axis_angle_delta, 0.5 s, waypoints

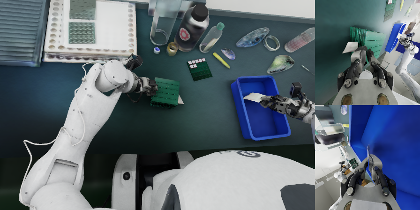R 357 -442 78, 56 48 -67, -51 -44 -74, 1. L 395 88 85, 14 -71 -69, 10 -68 72, 0. Camera 150 200 732, 25 -17 -95, -4 -98 17

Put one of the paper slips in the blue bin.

right position: -0.1 -0.2 -1.7; rotation: 0.24 0.40 -0.89 0.1; gripper: 3.8
left position: -0.5 0.4 -1.1; rotation: 0.75 0.65 0.11 1.9
